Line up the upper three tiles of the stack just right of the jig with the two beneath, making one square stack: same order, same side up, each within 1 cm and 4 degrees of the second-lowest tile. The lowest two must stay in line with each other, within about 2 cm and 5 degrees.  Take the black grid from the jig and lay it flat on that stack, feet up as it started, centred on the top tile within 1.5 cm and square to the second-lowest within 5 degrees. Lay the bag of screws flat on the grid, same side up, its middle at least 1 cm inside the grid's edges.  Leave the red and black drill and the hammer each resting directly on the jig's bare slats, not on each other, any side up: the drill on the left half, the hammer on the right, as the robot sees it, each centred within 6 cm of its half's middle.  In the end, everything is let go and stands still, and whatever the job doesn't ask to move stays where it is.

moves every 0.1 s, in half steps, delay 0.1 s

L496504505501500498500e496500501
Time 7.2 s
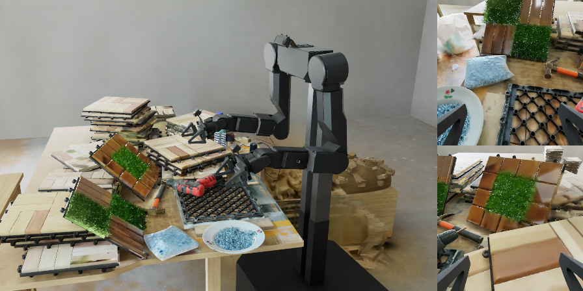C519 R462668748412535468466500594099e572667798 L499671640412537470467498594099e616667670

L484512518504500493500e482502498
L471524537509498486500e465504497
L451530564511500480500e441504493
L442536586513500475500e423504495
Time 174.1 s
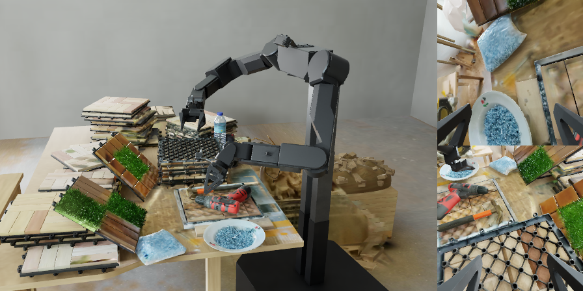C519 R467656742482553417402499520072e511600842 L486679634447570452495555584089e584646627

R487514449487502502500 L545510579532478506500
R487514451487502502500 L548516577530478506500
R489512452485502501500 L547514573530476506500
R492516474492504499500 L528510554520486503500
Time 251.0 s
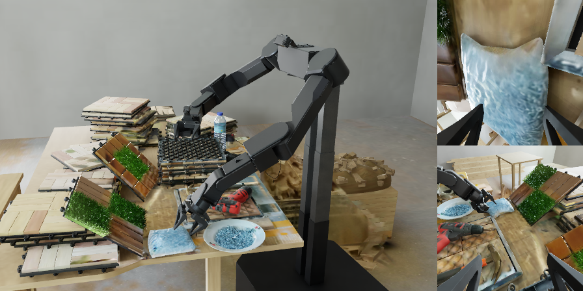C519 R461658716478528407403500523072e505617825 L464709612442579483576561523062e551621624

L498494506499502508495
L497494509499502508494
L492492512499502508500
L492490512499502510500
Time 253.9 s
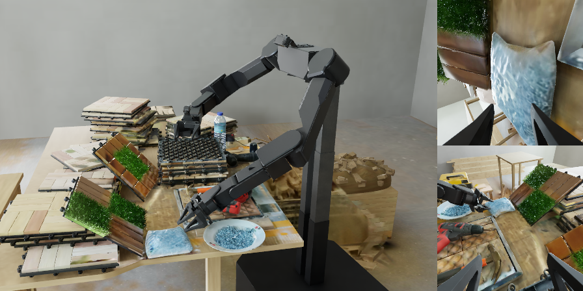C519 R461658716478528407403500523072e505617825 L463704612421557477554582517039e561627620

hold
L501502496
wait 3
L503498497499498496505
L505494497501496490505
L501486503506498489511
L496476501507498492509
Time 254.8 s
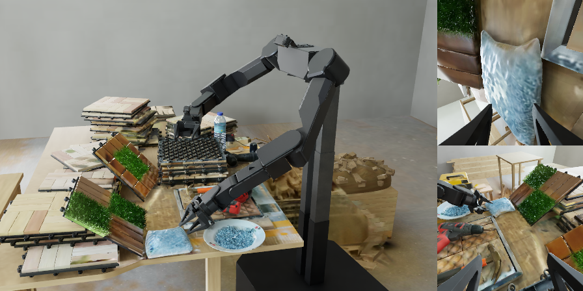C519 R461658716478528407403500523072e505617825 L466707612425563477560578518045e561627620

L493472489504496493513
L492472491504496493509
L491476490504496493512
L487478489504496495508
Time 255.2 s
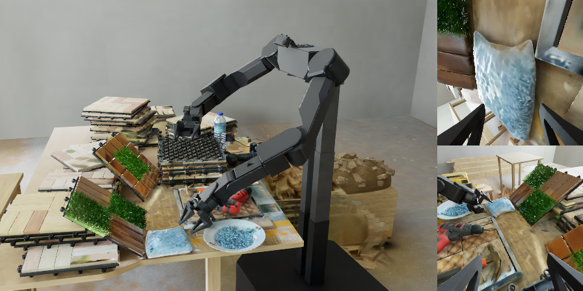C519 R461658716478528407403500523072e505617825 L467706613432570478566572521060e560624618

L485482489504494495511
L482484490504494493508
L484486486504492493511
L482488490504494493508
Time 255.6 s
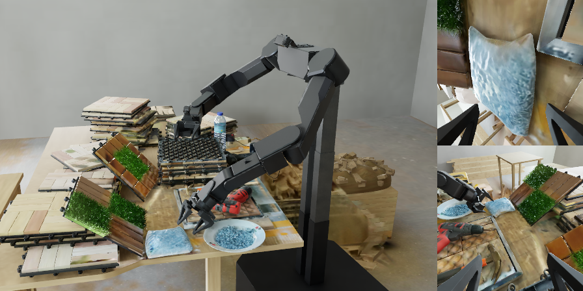C519 R461658716478528407403500523072e505617825 L467706611437575478571567524074e559622618

L484494497506496496500
L484496497505496497500
L486498497
L486500497503496497500
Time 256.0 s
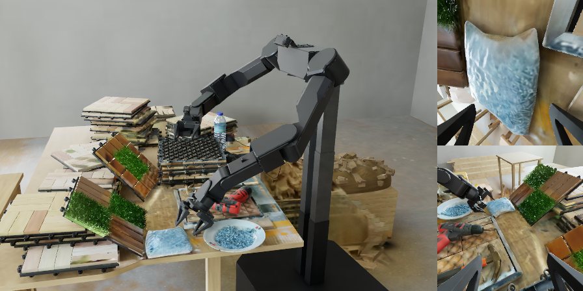C519 R461658716478528407403500523072e505617825 L467706610441578478573563526079e556621619

L488502498
L488502498503498497500
L492502497
L492502497
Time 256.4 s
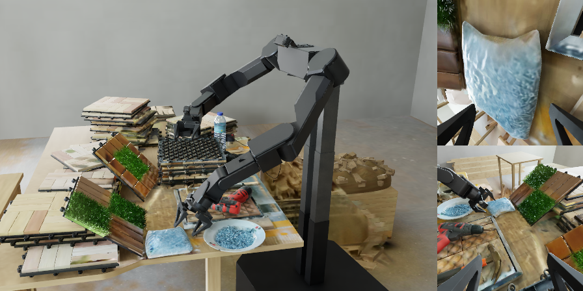C519 R461658716478528407403500523072e505617825 L466707610443579479574561528079e554621621

L494502498
L494504498
L494504500
L494504500
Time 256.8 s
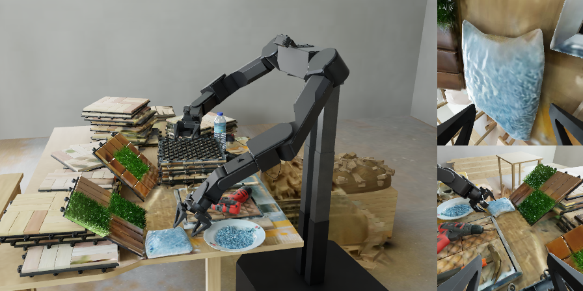C519 R461658716478528407403500523072e505617825 L465707609443579479574561528079e553621621

L496502501
L497502503
L497502503
L497502503
L497502501
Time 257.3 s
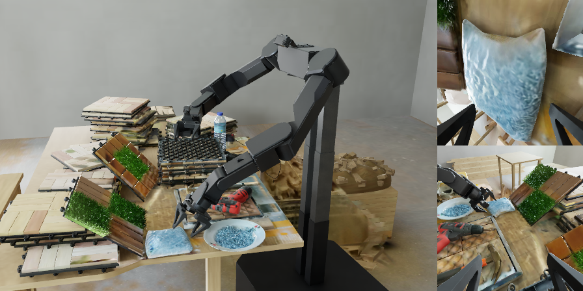C519 R461658716478528407403500523072e505617825 L465708609443579479574561528079e552621622

hold
hold
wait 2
L496500501
L494500500
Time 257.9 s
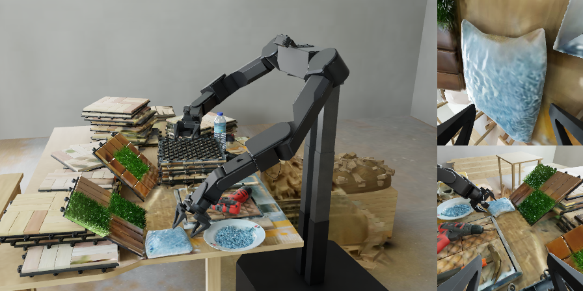C519 R461658716478528407403500523072e505617825 L464708609443580479574561528079e551621622

L492498499499500502500
L491496497499500504500
L491496497498500506500
L493494496496498507500
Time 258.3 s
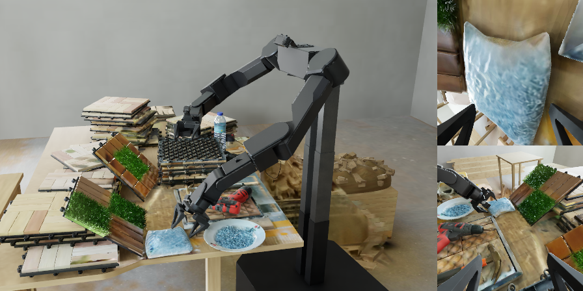C519 R461658716478528407403500523072e505617825 L463708609442579479573562528079e550621623

L494496498496500507500
L495500503497502508500
L495496503497502508500
L496496501495502509500
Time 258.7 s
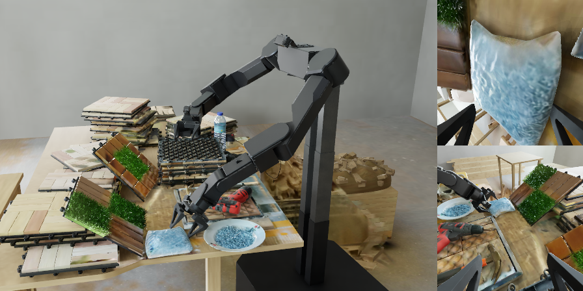C519 R461658716478528407403500523072e505617825 L462707609439576477570565528080e551622624

L497496503494502511500
L499498504497500509500
L500498506497502509500
L501498504497502509500
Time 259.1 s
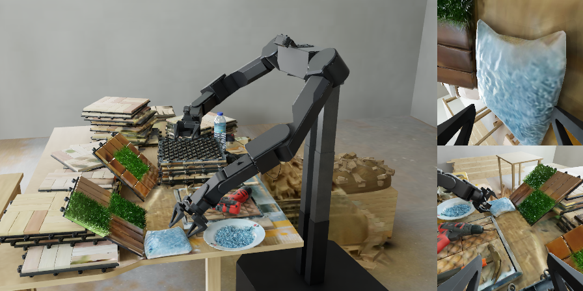C519 R461658716478528407403500523072e505617825 L461707608434571474566571526080e551623624

L503498505497502509500
L501496504499502510500
L502498507499502510500
L503498503497502509500
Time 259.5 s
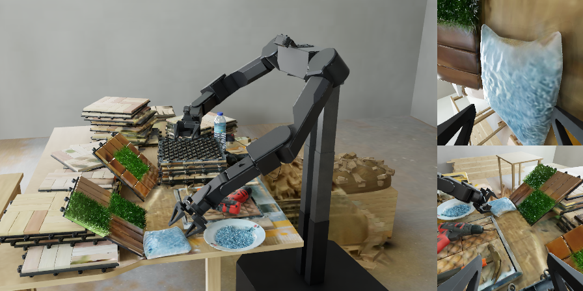C519 R461658716478528407403500523072e505617825 L460706609430566473561575524080e553625625

L503498503497502508500
L504500501497500508500
L504500499497500508500
L505500497497500508500
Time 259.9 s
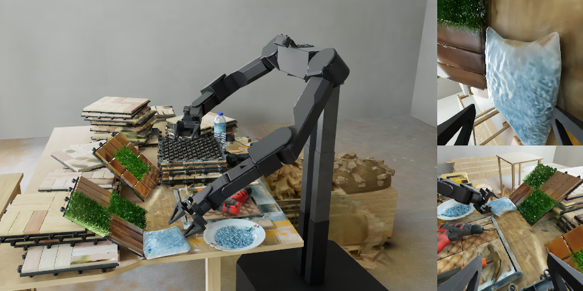C519 R461658716478528407403500523072e505617825 L459706609426561472557579522080e553626625

L506500496497500508500
L506502496497500508500
L504502493498500506500
L503504491
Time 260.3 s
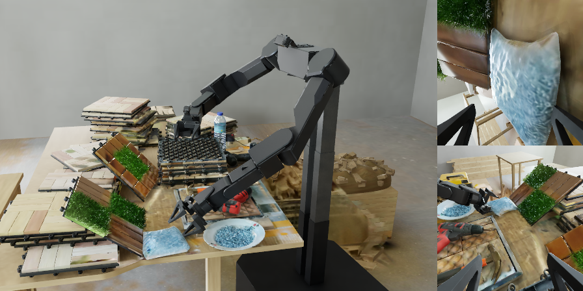C519 R461658716478528407403500523072e505617825 L458705610423557472553582520080e554627625

L501504490497498503500
L499502489496498505500
L501500490
L504500489
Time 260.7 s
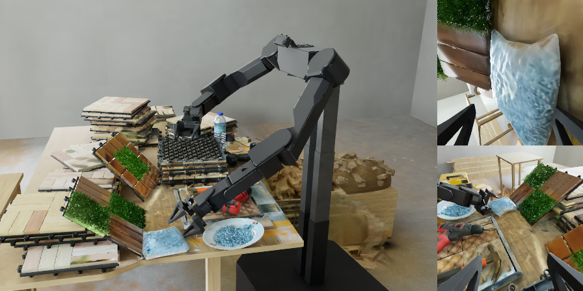C519 R461658716478528407403500523072e505617825 L458706610421555472551584520080e554628626

L503498491
L503498491
L503498491
L503498491
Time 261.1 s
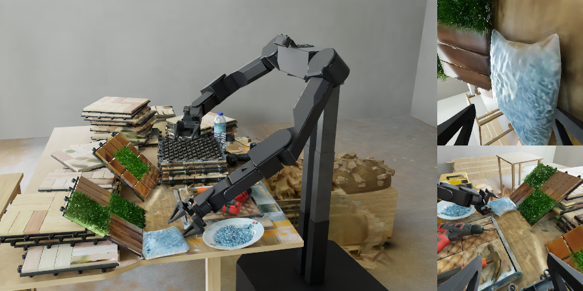C519 R461658716478528407403500523072e505617825 L458706610421555471551584519080e554628627

L503498491
L504500493
L502500494
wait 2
L501500496
hold
L501500498500498500470
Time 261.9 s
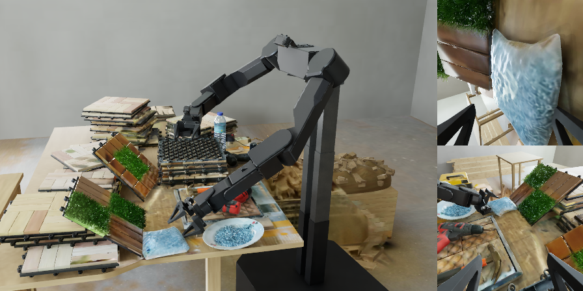C519 R461658716478528407403500523072e505617825 L458706609421554471551584519080e554628627

L501500498500498500470
L495492503502500501484
L490484505
L486486510
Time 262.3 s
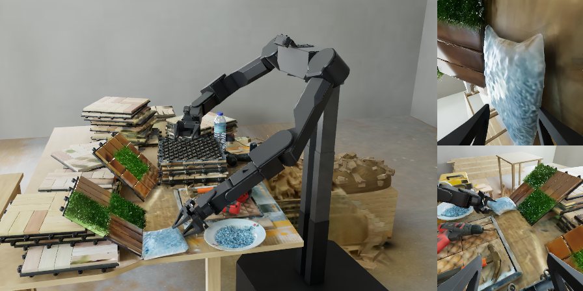C519 R461658716478528407403500523072e505617825 L460708609422555470552583520049e554629627

L489488509
L489488509
L488486511
L488486511
L489488509
L489488509
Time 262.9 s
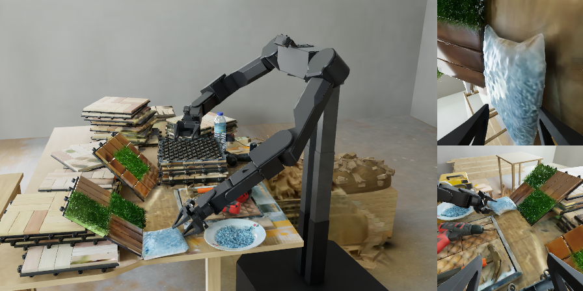C519 R461658716478528407403500523072e505617825 L460708609423556470552583520050e554629627

L489488507
L490488505
L490488505
L490490505
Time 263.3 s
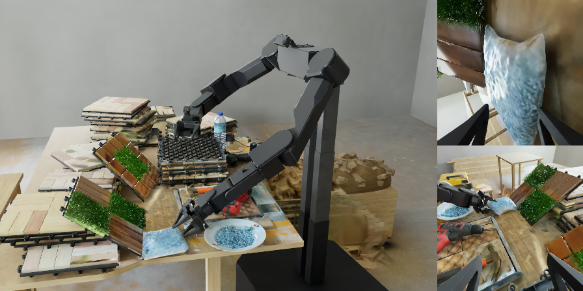C519 R461658716478528407403500523072e505617825 L460707609423556470552583520050e554629626

L490490505
L492490504
L493490502
L492492504
L493492502
L494492498
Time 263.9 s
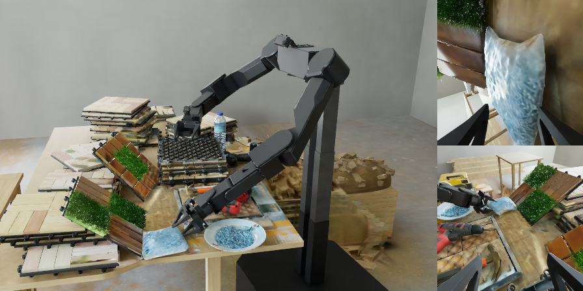C519 R461658716478528407403500523072e505617825 L459707609422556471552583520051e555629626

L494494498
L494494500
L497494497
L497494495
L497494497
L496494499
L497496497
L497496497
L499500496
L501500496
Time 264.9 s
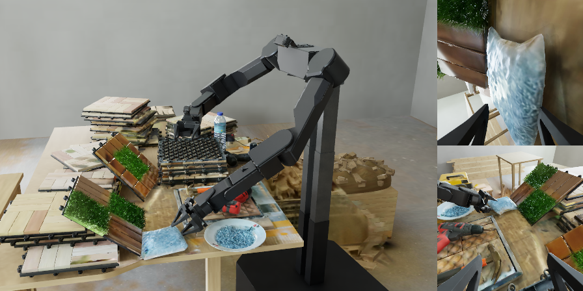C519 R461658716478528407403500523072e505617825 L459706609422555471551583520051e554628626

L504502495
L503502497
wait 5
L503502499498500499460
L503502499497500501460
L501500503499500502464
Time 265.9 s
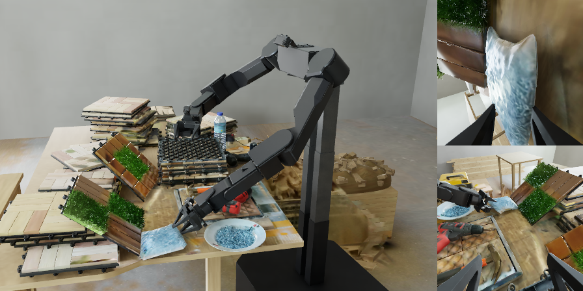C519 R461658716478528407403500523072e505617825 L459706609422555470551584520026e554628626

L503504503500500500484
L503504503500502500494
L503504503500502500495
L505504504499502502495
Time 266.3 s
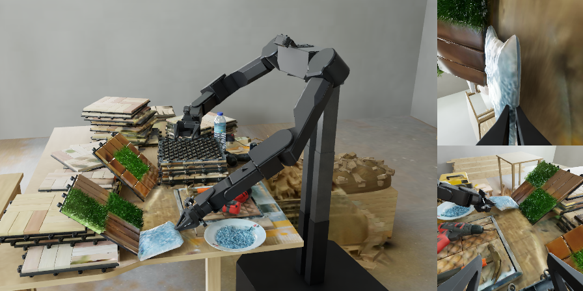C519 R461658716478528407403500523072e505617825 L458706609422554470551584520006e554628626

L504504506
L516500508502502494495
L528496511504502489495
L539494511505502485495
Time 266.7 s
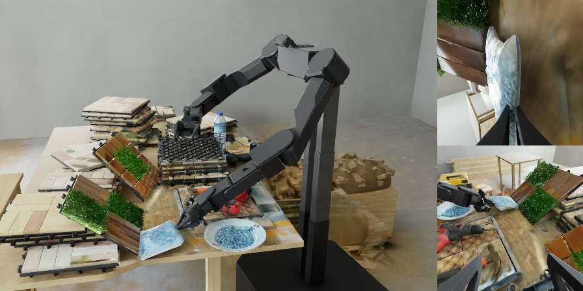C519 R461658716478528407403500523072e505617825 L459705610422555471552583520005e556628624

L546494509505500485495
L549494510505500485495
L552494509506500483495
L552492507507500479495
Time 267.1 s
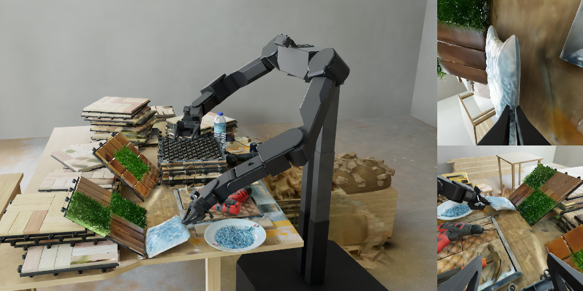C519 R461658716478528407403500523072e505617825 L466701612427563473560577521005e562624617

L551490506508500475496
L547484503506500475496
L546482503506498475496
L540482499506498475496
